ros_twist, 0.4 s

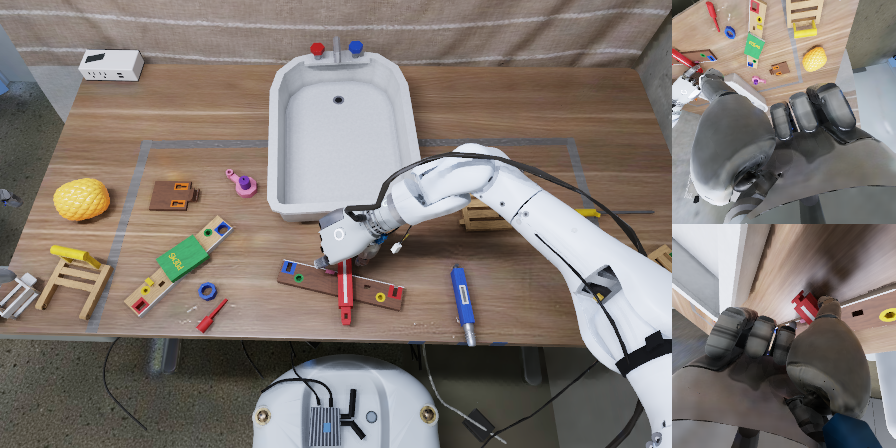R 493 2 38, 25 1 -97, 1 -100 -1, 53, tips -54 -132 235, -52 -196 236, -20 -142 134, 1 -143 131, 21 -149 123. L 398 448 329, 4 -30 -95, 96 27 -5, 95, tips -77 115 218, -82 228 216, -32 149 122, -11 151 120, 9 156 112. Camera 158 9 845, 46 1 -89, -1 -100 -1

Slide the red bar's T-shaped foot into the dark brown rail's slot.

right_twist: {linear: {x: 0.007, y: -0.002, z: -0.025}, angular: {x: -0.01, y: 0.00, z: 0.00}}
right_gripper: {position: 0.052}
right_thumb: {thumb_x: 0.000, thumb_y: 0.000, thumb_z: 0.000}
right_index: {index_x: 0.000, index_y: 0.000, index_z: 0.000}
right_middle: {middle_x: 0.000, middle_y: 0.000, middle_z: 0.000}
right_ring: {ring_x: 0.000, ring_y: 0.000, ring_z: 0.000}
right_little: {little_x: 0.000, little_y: 0.000, little_z: 0.000}
left_twist: {linear: {x: 0.000, y: 0.000, z: 0.000}, angular: {x: 0.00, y: 0.00, z: 0.00}}
left_gripper: {position: 0.095}
left_thumb: {thumb_x: 0.000, thumb_y: 0.000, thumb_z: 0.000}
left_index: {index_x: 0.000, index_y: 0.000, index_z: 0.000}
left_middle: {middle_x: 0.000, middle_y: 0.000, middle_z: 0.000}
left_ring: {ring_x: 0.000, ring_y: 0.000, ring_z: 0.000}
left_little: {little_x: 0.000, little_y: 0.000, little_z: 0.000}
